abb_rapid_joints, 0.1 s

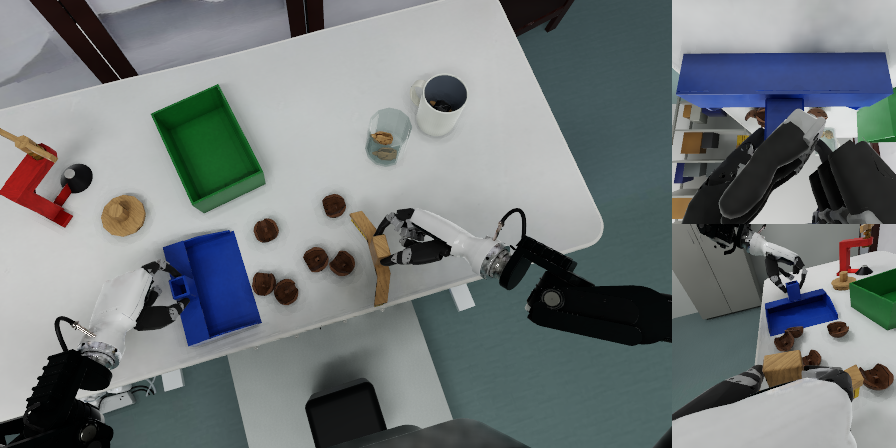R joints 29 -55 17 114 -52 -21 -5, 323 -123 115, -3 94 -33, 98 -5 -22, 37, tips -18 135 187, -13 184 188, -25 143 149, -46 147 143, -68 151 138. L joints -70 56 30 -113 63 40 20, 353 201 70, 6 -76 -64, 100 7 1, 34, tips 44 115 189, 44 186 194, 49 130 148, 69 135 140, 89 138 129. Camera 191 -17 810, 26 -7 -96, -26 -96 0
T_ROB_R: MoveAbsJ [28.6,-55.0,16.7,114.2,-52.5,-21.4,-5.4], vmax, fine, tool0;
T_ROB_R: g_MoveTo 37.1;
T_ROB_R: Set_thumb [-18.1,135.5,186.8];
T_ROB_R: Set_index [-13.2,184.3,188.5];
T_ROB_R: Set_middle [-24.9,142.5,149.0];
T_ROB_R: Set_ring [-46.3,147.4,143.3];
T_ROB_R: Set_little [-67.7,150.8,138.2];
T_ROB_L: MoveAbsJ [-69.8,55.7,29.7,-112.7,63.5,39.5,20.0], vmax, fine, tool0;
T_ROB_L: g_MoveTo 33.6;
T_ROB_L: Set_thumb [44.2,115.0,189.3];
T_ROB_L: Set_index [44.1,186.5,193.5];
T_ROB_L: Set_middle [49.3,130.4,148.4];
T_ROB_L: Set_ring [69.3,134.6,140.2];
T_ROB_L: Set_little [89.3,137.9,129.4];

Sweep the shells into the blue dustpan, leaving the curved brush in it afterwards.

T_ROB_R: MoveAbsJ [28.3,-55.6,16.9,114.1,-52.6,-21.5,-4.8], vmax, fine, tool0;
T_ROB_R: g_MoveTo 13.1;
T_ROB_R: Set_thumb [-18.1,135.4,186.8];
T_ROB_L: g_MoveTo 12.4;
T_ROB_L: Set_thumb [44.1,114.8,189.3];
T_ROB_L: Set_index [44.3,185.8,193.7];
